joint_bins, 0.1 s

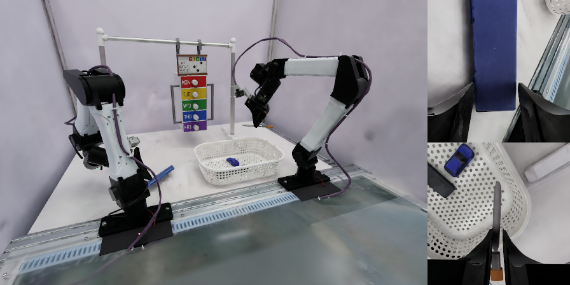R joints 19 68 66 -62 -13 -33, 227 -205 181, 32 36 -88, 81 -58 6, 9. L joints 30 99 44 -69 50 77, 162 276 41, 7 -84 -53, -54 -48 69, 50. Camera -499 243 456, 86 -30 -40, -33 -94 0

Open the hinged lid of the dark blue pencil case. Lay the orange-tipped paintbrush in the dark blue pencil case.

141 129 130 129 130 131 19 129 136 132 123 129 130 136
